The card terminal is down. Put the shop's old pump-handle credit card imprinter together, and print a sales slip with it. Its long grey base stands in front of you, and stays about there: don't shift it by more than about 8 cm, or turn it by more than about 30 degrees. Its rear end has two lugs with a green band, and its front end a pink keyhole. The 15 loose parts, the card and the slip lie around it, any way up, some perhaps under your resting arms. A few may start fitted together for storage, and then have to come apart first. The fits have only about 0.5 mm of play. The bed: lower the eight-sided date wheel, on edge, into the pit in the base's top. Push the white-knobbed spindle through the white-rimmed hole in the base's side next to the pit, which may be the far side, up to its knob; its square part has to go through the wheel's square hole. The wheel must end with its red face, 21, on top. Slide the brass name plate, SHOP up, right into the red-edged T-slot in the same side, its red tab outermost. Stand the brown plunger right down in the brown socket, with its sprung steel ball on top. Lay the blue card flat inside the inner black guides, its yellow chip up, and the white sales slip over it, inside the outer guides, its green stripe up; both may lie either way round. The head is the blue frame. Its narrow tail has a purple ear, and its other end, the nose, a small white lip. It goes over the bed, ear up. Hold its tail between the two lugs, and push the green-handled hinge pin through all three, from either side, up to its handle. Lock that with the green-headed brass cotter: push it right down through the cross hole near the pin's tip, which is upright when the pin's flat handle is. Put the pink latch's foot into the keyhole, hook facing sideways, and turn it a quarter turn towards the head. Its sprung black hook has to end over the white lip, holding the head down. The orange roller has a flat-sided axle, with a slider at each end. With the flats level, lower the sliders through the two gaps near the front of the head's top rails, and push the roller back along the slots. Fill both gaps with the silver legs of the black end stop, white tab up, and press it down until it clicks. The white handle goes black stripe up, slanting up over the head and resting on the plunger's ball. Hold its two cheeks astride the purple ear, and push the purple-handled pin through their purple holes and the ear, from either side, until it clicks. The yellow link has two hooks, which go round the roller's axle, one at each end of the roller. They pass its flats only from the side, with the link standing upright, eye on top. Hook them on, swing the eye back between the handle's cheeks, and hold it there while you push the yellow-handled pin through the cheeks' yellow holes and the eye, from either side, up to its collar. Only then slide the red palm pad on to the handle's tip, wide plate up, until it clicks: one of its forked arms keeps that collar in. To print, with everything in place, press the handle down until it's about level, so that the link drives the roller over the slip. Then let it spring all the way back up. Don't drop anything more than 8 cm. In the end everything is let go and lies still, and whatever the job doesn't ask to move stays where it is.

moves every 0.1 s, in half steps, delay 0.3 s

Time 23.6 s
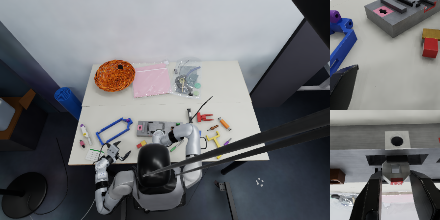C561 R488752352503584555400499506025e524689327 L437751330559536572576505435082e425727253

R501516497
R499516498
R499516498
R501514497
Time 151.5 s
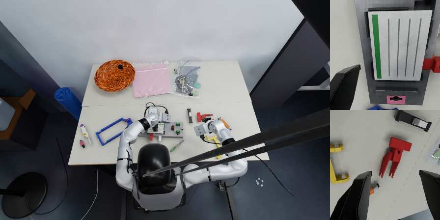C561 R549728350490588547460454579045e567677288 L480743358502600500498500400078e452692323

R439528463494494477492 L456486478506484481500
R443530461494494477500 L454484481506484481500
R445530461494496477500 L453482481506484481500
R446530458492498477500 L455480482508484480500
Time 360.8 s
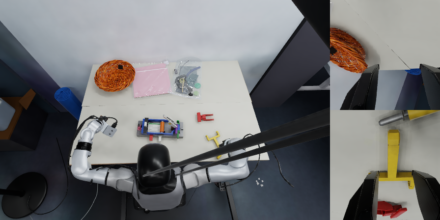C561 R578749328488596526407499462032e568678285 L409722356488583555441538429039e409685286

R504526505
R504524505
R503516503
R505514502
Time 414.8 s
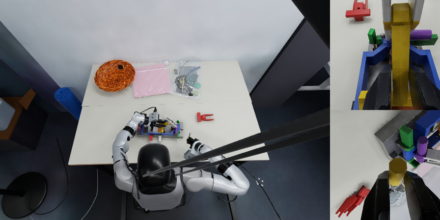C561 R526737334461570559426438525013e572695272 L497741358592540494494499400014e441710318

R437486508506486523490e497538531
R440486510508484521490
R466502500500490511490
R473502502501492508490
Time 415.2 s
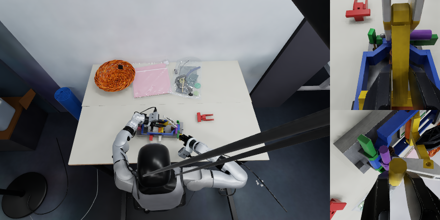C561 R514731338445558561434426512013e572697279 L497741358592540494494499400014e441710318

R469496503503492509490
R466490506506492511490
R474494503503492508490
R478496504502494506490
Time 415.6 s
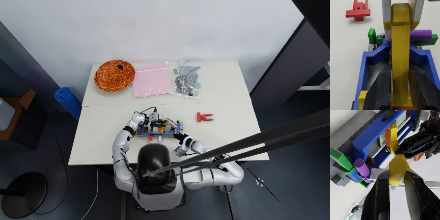C561 R508730339438552559439421507013e571702283 L497741358592540494494499400014e441710318

R484496502501494504490e492522507
R484502502501496504490
R486504503503496503490
R486504507506496504490
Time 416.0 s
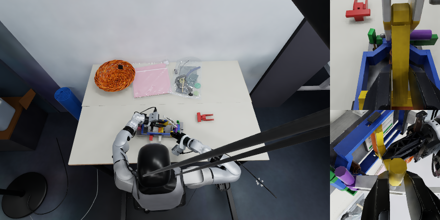C561 R504730340434549557443418504013e569706285 L497741358592540494494499400014e441710318

R487506505503496503490
R488502502
R493498498
R495496498
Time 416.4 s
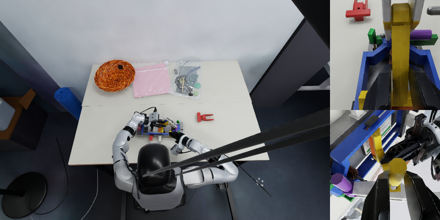C561 R502731341433547557444417502013e568709286 L497741358592540494494499400014e441710318

R495494498
R496494500
R496494500
R495496498
R497498497
hold
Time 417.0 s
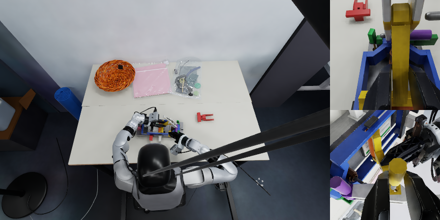C561 R502731341432547557444417502013e568710286 L497741358592540494494499400014e441710318

hold
hold
L504498499
L506494500
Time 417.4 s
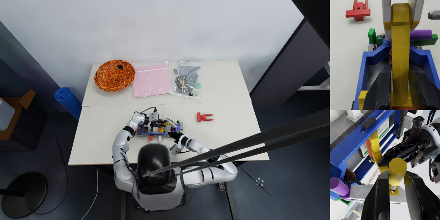C561 R501731341432546557444417501013e568710286 L497741358592540494494499400014e441710318

L509490501
L511488500502502499500
L509488501
L506488500
L508488499
L508488499
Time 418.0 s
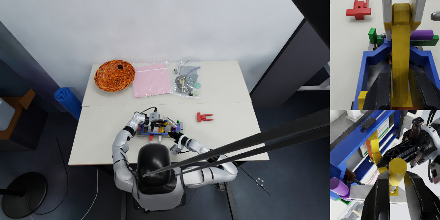C561 R501731341432546557444417501014e568710286 L498741358591540494495498400014e441709318

L506488500
L506488500
L506490500
L506490500
L504492500
L504494499
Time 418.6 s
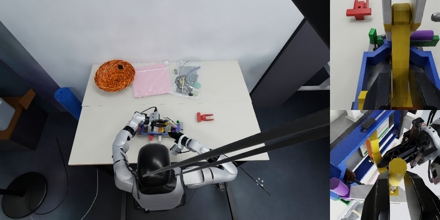C561 R501731341432546557444417501014e568710286 L498740358591540494495498400014e441709318

L503494501
L503496501
L501496502
L501496502
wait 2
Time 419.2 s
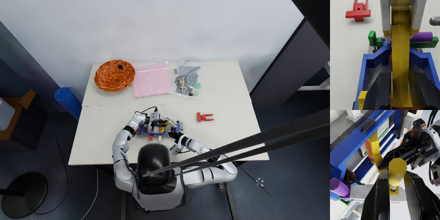C561 R501731341432546557444417501014e568710286 L498740358591540494494499400014e441709319

hold
L500500500501500502500
L500502500
L499504498501500504500
L497506499502500506500
L497506499
L498504501
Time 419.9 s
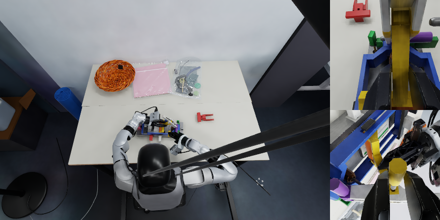C561 R501731341432546557444417501014e568710286 L498740358591541494494499400014e441709319

L496504501
L496504501
L496504501
L498504501
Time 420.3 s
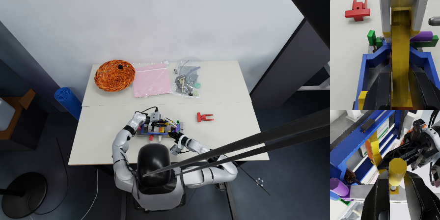C561 R501731341432546557444417501014e568710286 L498740358591542494493500400014e441709319

hold
hold
hold
L497502499
L496504500
L497504499
L497504499
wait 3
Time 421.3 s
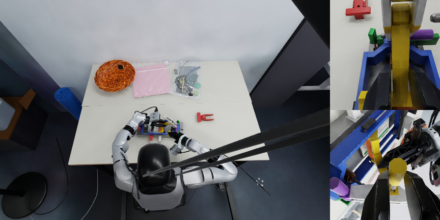C561 R501731341432546557444417501014e568710286 L498740358590543494494500400014e441709319

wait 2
R500500506502502499490
R500500511503504497490
R501500515
R501500515
R502502512
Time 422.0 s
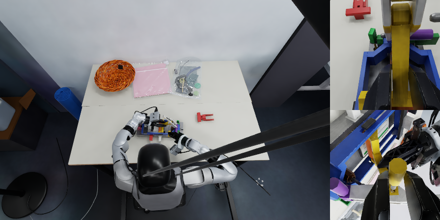C561 R501731341432546557444417501014e568710287 L498740358590543494493500400014e441709319

R502502510
R503502508
R501500508
R503500509
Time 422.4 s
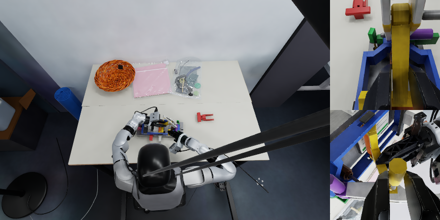C561 R501730343433546558443418500014e567711288 L498741358590543494494500400014e441709319

R504498511
R504496511500502500490
R502496512
R503496514
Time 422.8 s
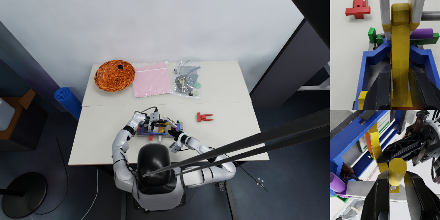C561 R502731344434547559443418500014e567711289 L498741358590543494494500400014e441709319

R503496514502504499490
R504496516
R506496517
R504496518
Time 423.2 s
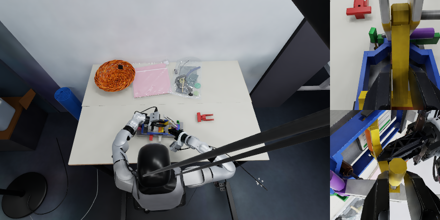C561 R502731345434547558442418500014e567711290 L498741358590543495494500400014e441709319

R505494519
R505494519
R504494518
R504494518
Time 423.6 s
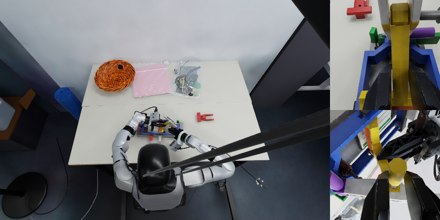C561 R502731347435547559442419501014e566711291 L498741358590542494494500400014e441709319

R504494518
R504494516499502509490
R504494516497504514490
R504492516492504520490
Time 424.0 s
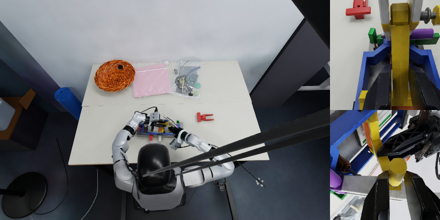C561 R502731349435547559442419500014e566711292 L498741358590542494494500400014e441709319

R505492513489502523490
R504494511493502526490
R504494511498504529490
R507494512500504530490
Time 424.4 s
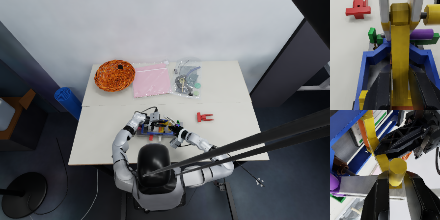C561 R502730350430543557450413504014e566712292 L498741358590543495494500400014e441709319

R507494512502504529490
R507494512502504529490
R507494512502506527490
R507496512503506525490
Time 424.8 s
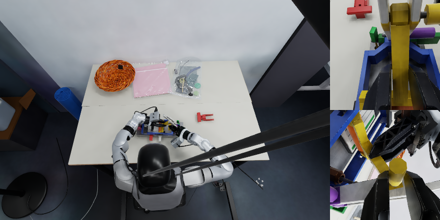C561 R502730351423529557468405505014e565715290 L498741358590543495495500400014e441709319

R507496512504506522490e488522492
R509496512503504514490
R500500500500500500490
R500500500500500500490
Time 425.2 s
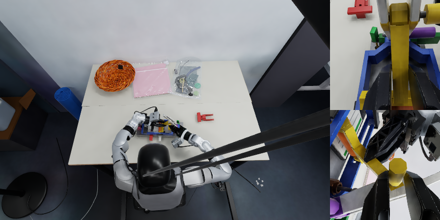C561 R502730351420516558483402505014e564717288 L497741358590543496495500400014e441709319

hold
hold
hold
hold
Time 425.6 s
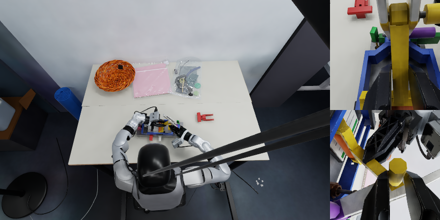C561 R502730351420516558484401505014e563718288 L497741358590543495495500400014e441709319

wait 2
L500500500
R501500502500500500514 L500500500498500501514
R501500502500500500509 L498500501498500501512
R501498502500500500505 L500500504501496502506
L492500512503492501500
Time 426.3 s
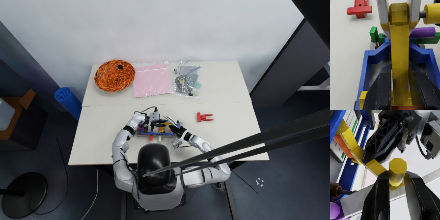C561 R502730351420516558484401505016e563718288 L498741358590543493493500400019e441709319

L495500508
L496500506
L496500506
L497500503
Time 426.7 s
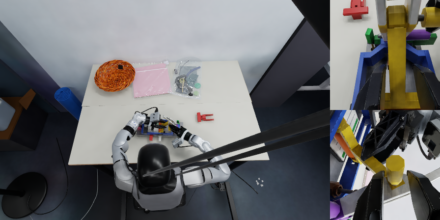C561 R502730351420516558484401505022e563718288 L498741357590543494493500400025e441709319

hold
hold
hold
hold
